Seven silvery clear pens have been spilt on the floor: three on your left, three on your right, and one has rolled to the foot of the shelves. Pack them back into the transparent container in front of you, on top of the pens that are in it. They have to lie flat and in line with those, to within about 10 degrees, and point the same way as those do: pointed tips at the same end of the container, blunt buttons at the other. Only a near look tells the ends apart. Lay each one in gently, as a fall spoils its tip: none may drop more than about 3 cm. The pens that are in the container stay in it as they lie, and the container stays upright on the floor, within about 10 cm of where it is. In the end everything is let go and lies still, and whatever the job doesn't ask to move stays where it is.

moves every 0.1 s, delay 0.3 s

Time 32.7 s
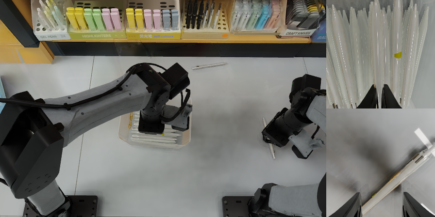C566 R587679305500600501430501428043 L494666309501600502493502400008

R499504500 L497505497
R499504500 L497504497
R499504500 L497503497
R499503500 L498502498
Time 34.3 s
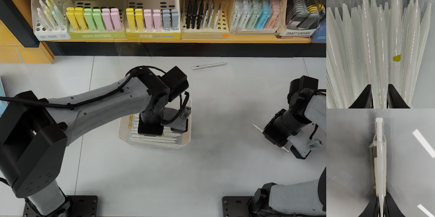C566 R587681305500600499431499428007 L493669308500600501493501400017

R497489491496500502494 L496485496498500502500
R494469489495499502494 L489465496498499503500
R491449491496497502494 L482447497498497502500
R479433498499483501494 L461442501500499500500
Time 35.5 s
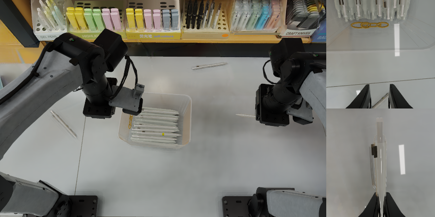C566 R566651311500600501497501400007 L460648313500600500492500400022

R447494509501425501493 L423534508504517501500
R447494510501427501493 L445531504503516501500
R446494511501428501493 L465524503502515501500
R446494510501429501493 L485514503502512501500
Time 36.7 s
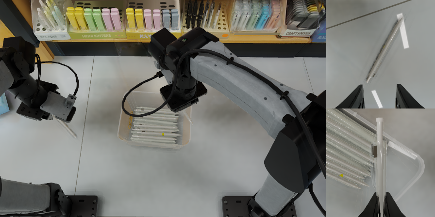C566 R511650319501600499583500556007 L420660315501600501473501404034

R484496501500447500493 L499500500
R495496498499460500493
R497495498499472500493
R497495498499483501493
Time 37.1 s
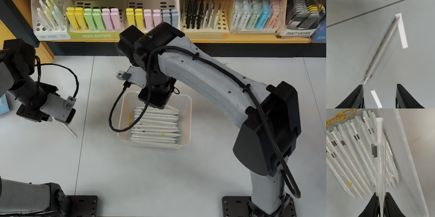C566 R497650321500600500538500593008 L420661315501600500472500404034

R497496499500490501493
R497497498500494501493
R496497498500497501493
R496497498
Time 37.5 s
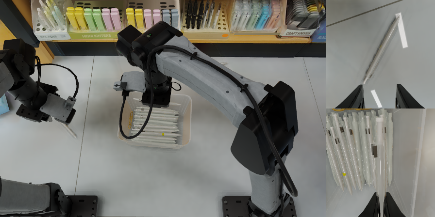C566 R497650321501600500511500599008 L419661315500600500472500404034

R496497498
R496497498
R497497499
R498498499
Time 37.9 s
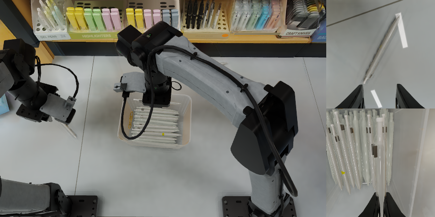C566 R497650321502600500508500600008 L419661315500600500472500404034

hold
hold
hold
R496509502500500502493 L500508504503500500500
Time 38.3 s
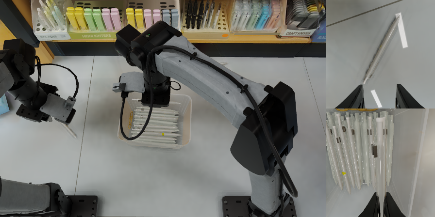C566 R497649321501600501507499600008 L419661315500600500472500404034

R493518504502500503493 L500518508504500500500
R494535503501500503493 L501534507504500500500
R497548500 L501545505
R498541499500500502493 L502543503501500500500
R497531501501500502493 L502535502500500500500
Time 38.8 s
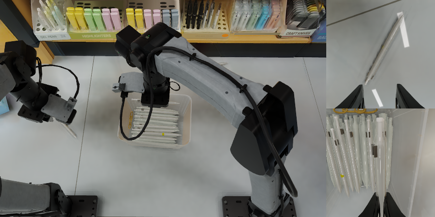C566 R496652322500600501507499600008 L419663315500600502472502404034

R495519502 L501522505
R497516500500500501493 L501515504
R499515499 L502514501500500499500
R499515499 L502514499
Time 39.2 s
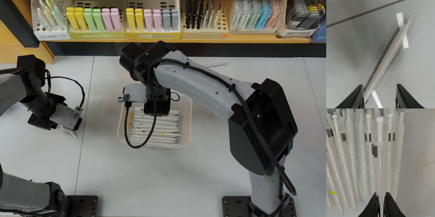C566 R497663321501600500507500600008 L419675314500600501472501404034

R500515498 L503513497
R502514497 L503511496498500499500
R502511497 L503509497
R501509497 L503508496
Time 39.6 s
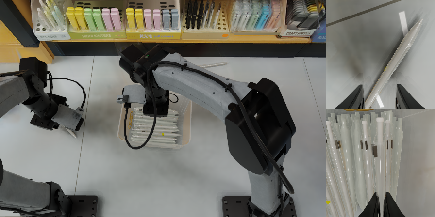C566 R496666321501600501507499600008 L419678315500600502472502404034

R501508498 L503507496
R501507497 L503506496
R502507497 L503506496
R501506497 L503506496
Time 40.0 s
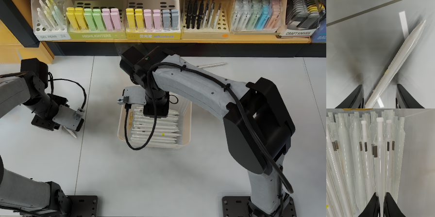C566 R496667321501600501507499600008 L419679315500600503472503404034

R500504499 L503505496
R500502500 L503503498
L502501500
hold
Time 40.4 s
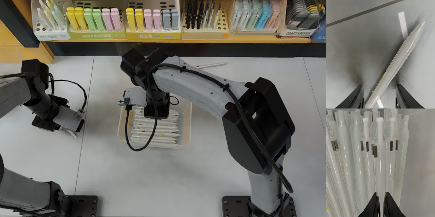C566 R497668320501600500507500600008 L419680315500600501472501404034

hold
hold
R500500500500500500514 L501500500500500500466
R500500500500500500510 L501500500499500500466
R500500500500500500508 L500500500500500500487
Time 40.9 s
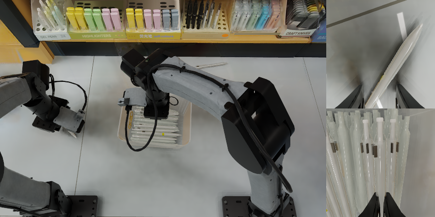C566 R497669320501600500507500600008 L419680314500600501472501404034

L500500500500500500493
L500499500500500500493
L500499500500500500493
R503493497499500499500 L501492496498500500493
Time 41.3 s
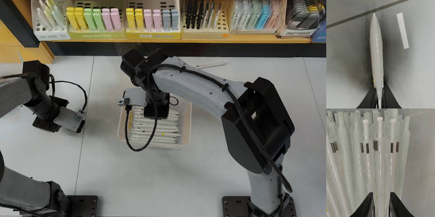C566 R497669320501600500507500600017 L420681314501600500473500404008

R506486494498500497500 L502485491496500499493
R511465498498502497500 L502463489495500499493
R514443504499503498500 L502442492496500499493
R525428525506503502500 L506425497500502500493
R539424540510502504500 L512422496500504500493
